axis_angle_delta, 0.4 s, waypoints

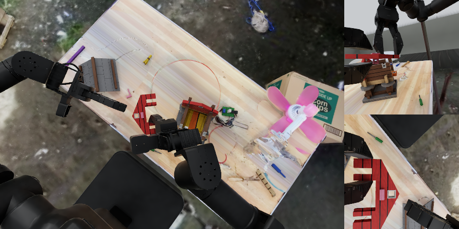R 366 99 214, -8 41 -91, 68 68 25, 46. L 354 234 239, 29 -93 -20, 12 24 -96, 26. Camera 342 -12 985, 14 11 -98, 62 -78 0

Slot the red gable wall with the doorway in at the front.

right position: 0.0 0.0 0.0; gripper: 0.0
left position: 1.3 -4.7 -1.1; rotation: 0.28 0.89 -0.36 0.9; gripper: 2.6
